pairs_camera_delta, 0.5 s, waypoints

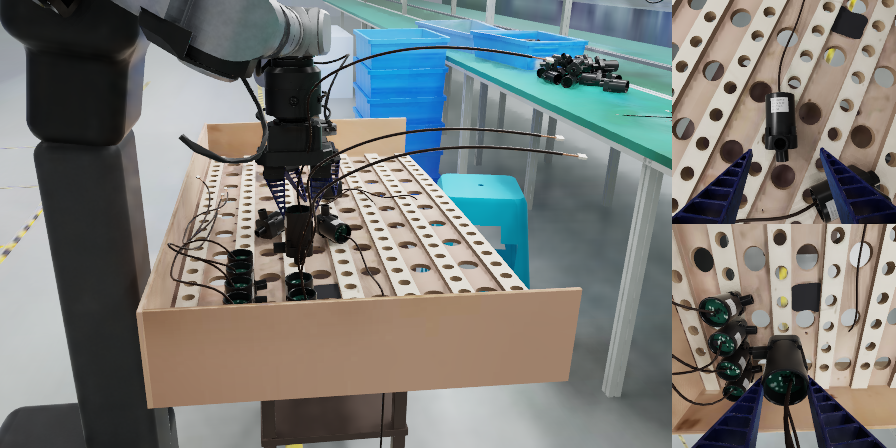R -62 -19 1064, 0 93 37, 100 -3 8, 43. L -34 -64 1390, 29 95 -10, -85 21 -49, 72. Camera 558, 0 -93 -37

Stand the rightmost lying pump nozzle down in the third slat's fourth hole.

R: position x=-2 y=+4 z=-2 rotation rx=-0.4 ry=-0.2 rz=-0.5 grip=-43 | L: position x=+0 y=+2 z=+4 rotation rx=+1.2 ry=-0.3 rz=+0.6 grip=-1
